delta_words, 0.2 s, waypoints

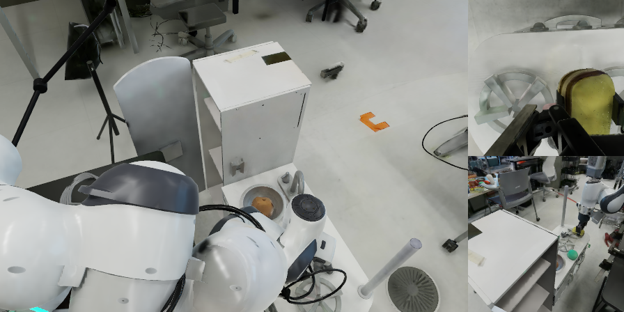R 153 920 334, 0 100 2, -40 -1 92, 44. Camera 1029, 0 78 62, 100 0 0

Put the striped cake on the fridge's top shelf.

R left 18 up 31 near 2 tipnear 1 cw 2 tipleft 1 close 40
